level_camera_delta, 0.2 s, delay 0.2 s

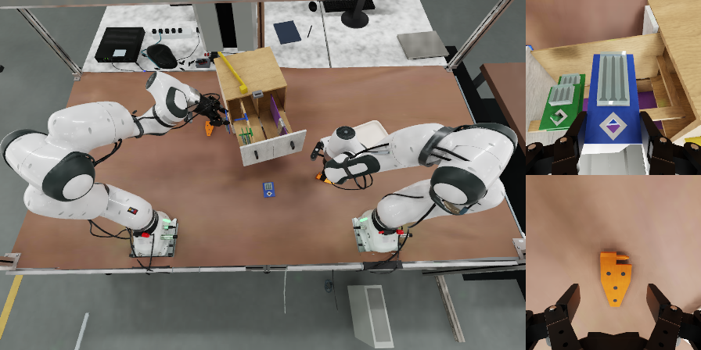R 290 1126 518, 0 100 -1, 48 1 88, 78. L -180 906 694, 60 78 15, -17 -6 98, 56. Camera 1192, -2 91 41, 100 2 0

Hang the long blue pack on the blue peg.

R501498500501500500501 L508524501494488496460
